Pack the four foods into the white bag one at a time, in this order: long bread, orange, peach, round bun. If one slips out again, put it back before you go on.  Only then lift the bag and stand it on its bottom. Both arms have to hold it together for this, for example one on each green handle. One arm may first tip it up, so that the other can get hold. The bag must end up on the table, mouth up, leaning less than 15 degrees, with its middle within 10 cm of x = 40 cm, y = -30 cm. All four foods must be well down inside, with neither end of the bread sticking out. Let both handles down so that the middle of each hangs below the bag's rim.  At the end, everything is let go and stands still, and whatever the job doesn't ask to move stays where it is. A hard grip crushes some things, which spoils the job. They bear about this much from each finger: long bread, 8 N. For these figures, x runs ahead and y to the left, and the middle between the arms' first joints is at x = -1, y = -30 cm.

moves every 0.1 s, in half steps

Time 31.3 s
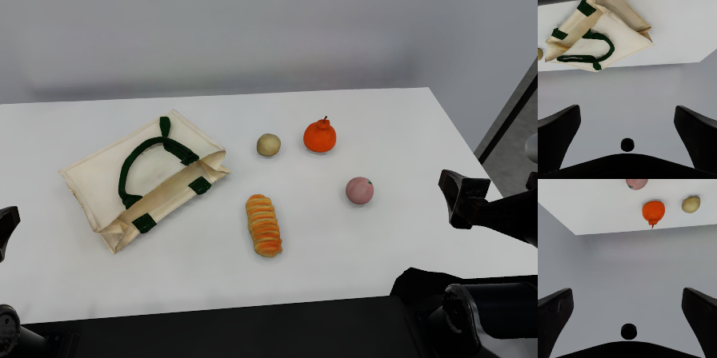C549 R560574316496543590401490501099 L413580308489552585401494491100

L510480527490514505460
L520462556479526511460
L527448594473538514465
L533442623473546514485
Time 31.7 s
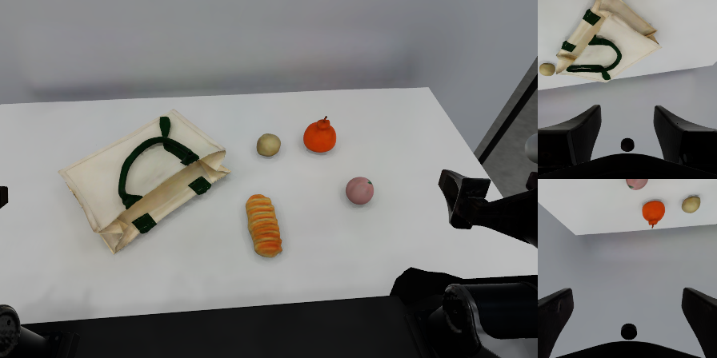C549 R560574316496543590401490501099 L414577314495562579401489502056

L530460641475544510495
L526476646479542507500
L522500646482538505500
L515512647484534503500
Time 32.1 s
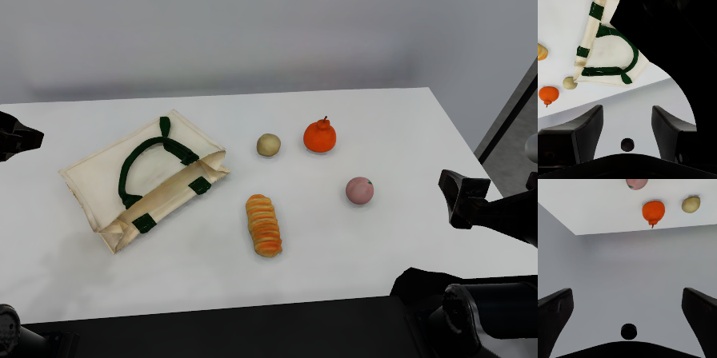C549 R560574316496543590401490501099 L419574339511575565406486531051

L512532643486530501500
L512544639488528499500
L508560633490526499500
L507570627490524499500
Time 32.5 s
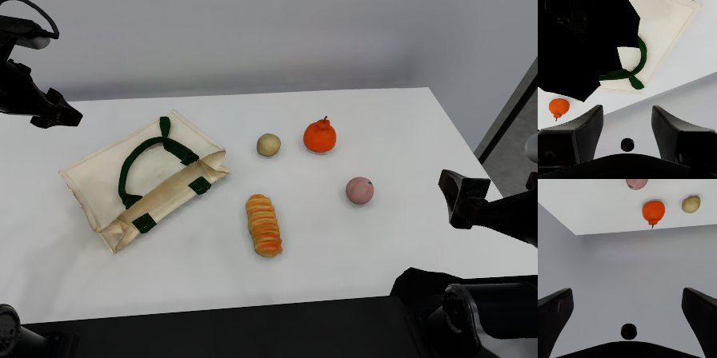C549 R560574316496543590401490501099 L421583357519582554412490546051

L503582619492520497500
L502590612492518497500
L503600602492516497500
L501606596492516497500
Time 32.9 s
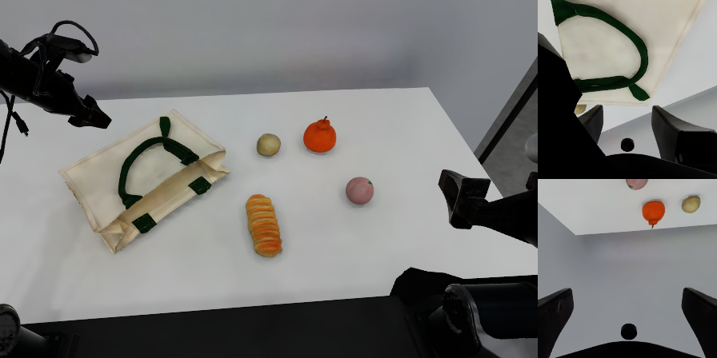C549 R560574316496543590401490501099 L422599374526586545418495557051

L500612586494514498500
L500614578494512498500
L499604566498508498500
L498592558
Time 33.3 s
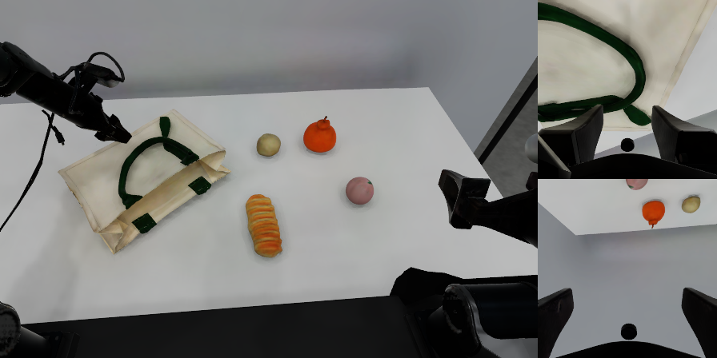C549 R560574316496543590401490501099 L422620386530588537423499564051

L497566546
L495548536
L496522524
L497506516
